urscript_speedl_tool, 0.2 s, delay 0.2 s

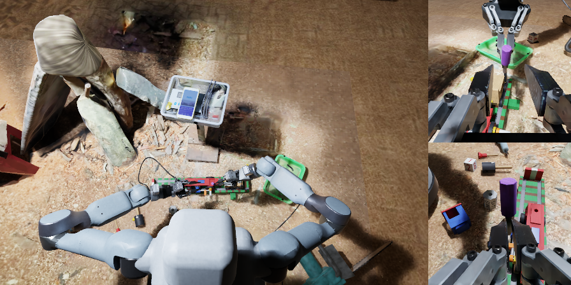R 10 1288 314, -82 55 -16, -22 -5 98, 6. L -75 1235 293, 94 26 22, 23 0 -97, 32. Camera 1568, 0 92 40, 100 0 0

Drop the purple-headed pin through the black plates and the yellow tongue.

speedl(in_tool([0.020, -0.007, 0.024, 0.01, 0.06, 0.02]), a=5) # right
rq_move(255) # right
speedl(in_tool([0.001, 0.003, 0.000, 0.01, 0.01, 0.00]), a=5) # left
rq_move(175) # left
